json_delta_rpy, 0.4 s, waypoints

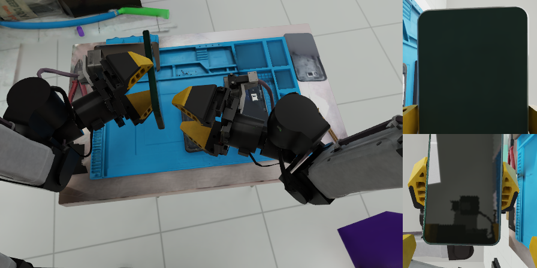R 287 71 125, 31 95 -4, 2 -4 -100, 93. L 351 136 130, 59 -80 -4, 4 -2 100, 82. Camera 66 31 556, 40 2 -92, 3 -100 -1

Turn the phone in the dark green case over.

{"right": {"position": {"x": 1.0, "y": 4.4, "z": 12.5}, "rotation": {"roll": 2.2, "pitch": 1.7, "yaw": -0.5}, "grip": 1.00}, "left": {"position": {"x": -4.8, "y": -5.4, "z": 7.7}, "rotation": {"roll": -1.0, "pitch": -1.1, "yaw": -2.2}, "grip": 0.44}}
